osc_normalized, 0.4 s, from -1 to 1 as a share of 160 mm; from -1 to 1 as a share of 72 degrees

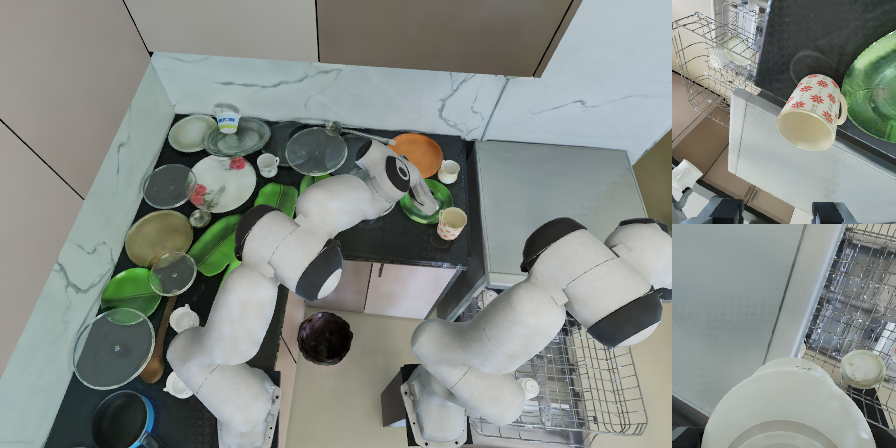R 242 -719 170, 28 27 -92, -93 -17 -33, 75. L 505 -287 223, -14 -75 -64, 93 12 -35, 33. Camera -132 10 1250, 48 -1 -88, -3 -100 -1

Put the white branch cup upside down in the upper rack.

[-0.559, -0.256, -0.333, -0.135, 0.132, -0.157, 0.13, -0.126, -0.224, -0.140, 0.185, -0.078, -0.034, 0.14]
